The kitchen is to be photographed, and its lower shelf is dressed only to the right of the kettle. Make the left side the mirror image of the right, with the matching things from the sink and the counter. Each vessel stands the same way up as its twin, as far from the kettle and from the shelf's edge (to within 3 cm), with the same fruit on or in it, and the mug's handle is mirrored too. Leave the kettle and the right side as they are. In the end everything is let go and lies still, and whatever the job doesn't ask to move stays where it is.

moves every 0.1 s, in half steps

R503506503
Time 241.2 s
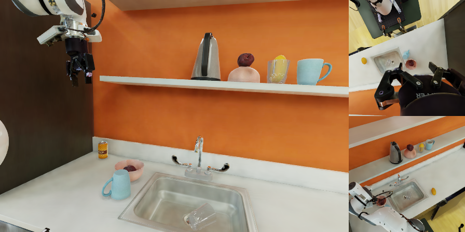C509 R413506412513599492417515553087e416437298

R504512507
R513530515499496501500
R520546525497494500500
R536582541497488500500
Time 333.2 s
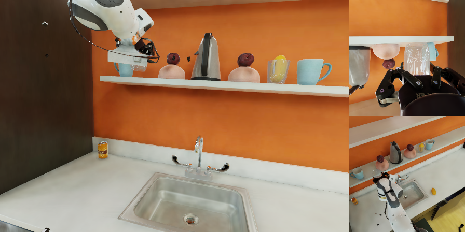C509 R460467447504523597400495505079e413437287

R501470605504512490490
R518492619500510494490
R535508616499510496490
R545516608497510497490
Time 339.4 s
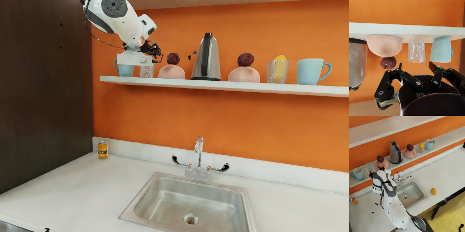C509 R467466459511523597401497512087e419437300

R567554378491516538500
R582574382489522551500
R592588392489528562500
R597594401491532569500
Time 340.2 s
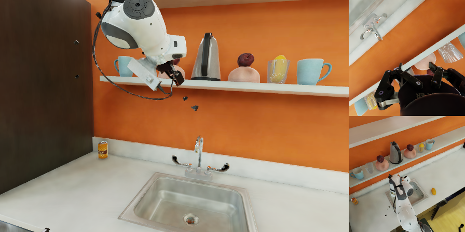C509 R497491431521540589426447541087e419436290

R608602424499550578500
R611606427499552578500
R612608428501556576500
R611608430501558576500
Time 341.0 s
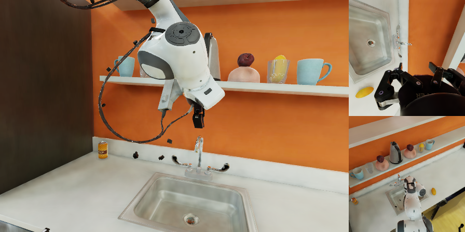C509 R530528404530560574519420557087e430437300

R610606422506568571500
R611606424506570568500
R612604420508570566500
R612606420509572565500
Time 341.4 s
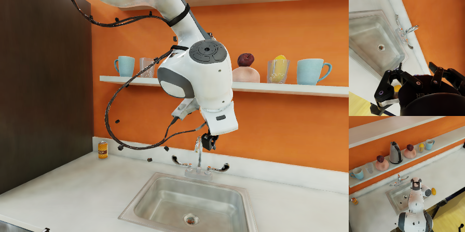C509 R544545389532568566562432540087e439439306

R612606417509574562500
R612606414508576561500
R611608413508576558500
R609608411509578556500
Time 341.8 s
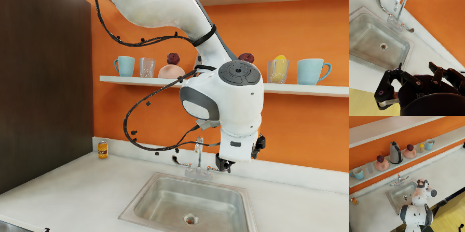C509 R558561374533576556589455509087e450444313

R608608407509578554500
R606610406508580552500
R604608403508578549500
R602608404508578547500
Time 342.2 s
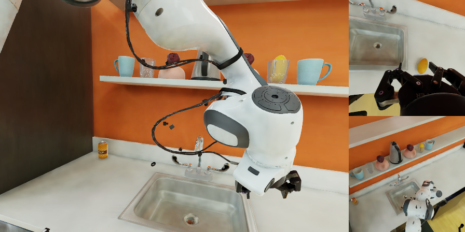C509 R570577357533582547593479471087e462451319

R595598411506572540500
R588590418505568535500
R573574437503556528500
R562560451503546523500
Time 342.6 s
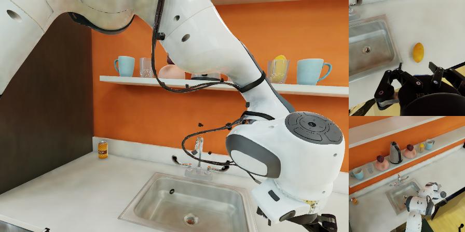C509 R580590343532587538582495443087e471460322

R551544468502534516500
R541530478503526511500
R531516491501516507500
R523508500503510506500
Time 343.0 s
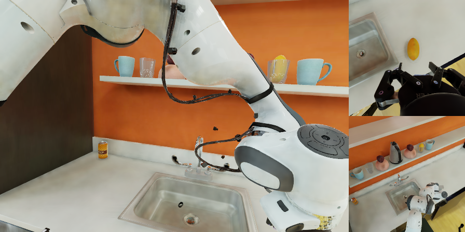C509 R584595339532588535576498435087e475464324

R518502504501508504500
R514500506501506504500
R513500504501506504500
R513500504501506504500
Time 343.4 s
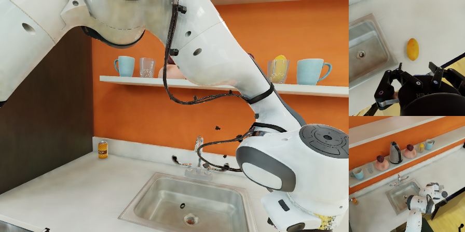C509 R585595339532588534575499433087e476465324

R510502504
R509502503
R503502503
hold
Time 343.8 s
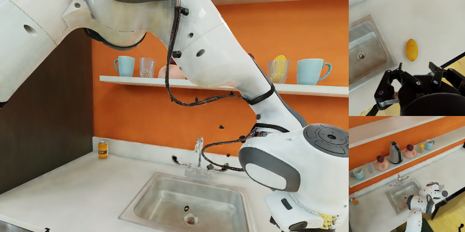C509 R586595340532589534573500432087e476466324

hold
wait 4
R501502501
R503506503
R509520508
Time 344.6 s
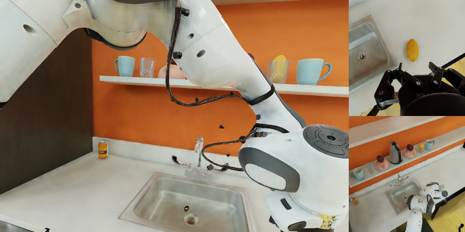C509 R586595340531588535573501432087e477466324

R513534513
R521558521
R527576527
R531580528
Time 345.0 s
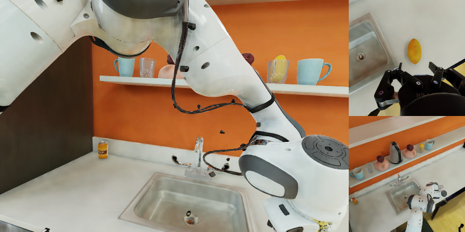C509 R587602344529589535574502433087e480471326

R534576525
R536564518497502494500
R534552514499502493500
R531540511499502493500
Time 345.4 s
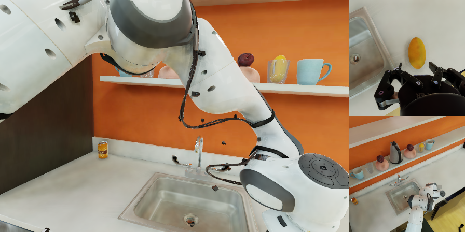C509 R590611347529589535573503432087e484478328

R527532510499500493500
R523524505499500493500
R518518504499500493500
R514512500499500493500
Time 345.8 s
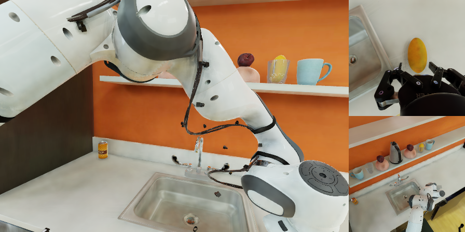C509 R591614348530589535573502432087e486482329

R511508500
R508504497
R508504497
R508504497
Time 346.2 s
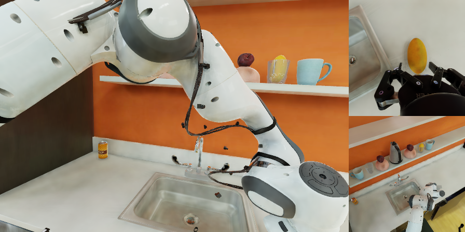C509 R592615348530589535573502432087e486483329

R506504497
R504504499499500496460
R501504499499500499460
R503502500499500499460
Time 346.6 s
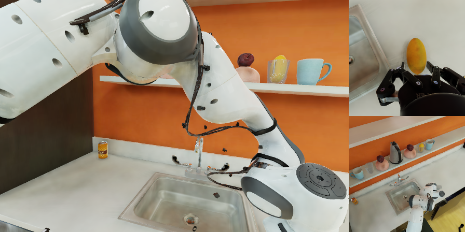C509 R593615348532588535573500432070e486483329

R503500500499500499460
R500498500500500500460
R499498501500500500460
R497500500500500500460
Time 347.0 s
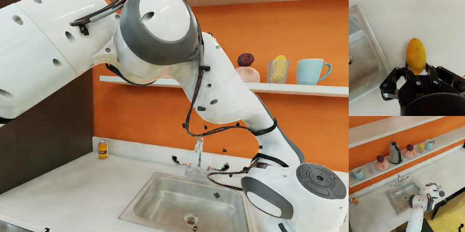C509 R593615348532588534573500432052e487483329

R497500500500500500460
R497500500500500500460
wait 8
R499492499
R499484499
R499460499
R497438500
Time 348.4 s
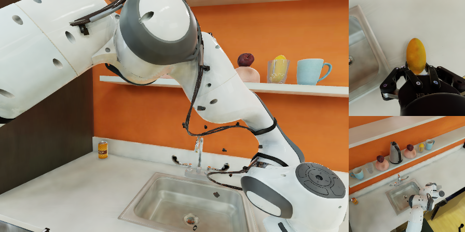C509 R594614348533588534573499432052e486482329

R485402516500486500490
R469376531501474501490
R445356556503458500490
R427344569504446499490
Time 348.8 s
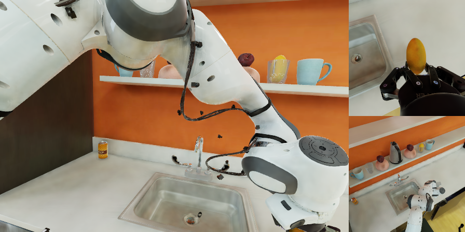C509 R593599355531587538582496443052e481474328

R412344576504436496490
R403346576504432493490
R398352576503428489490
R395358573501426487490
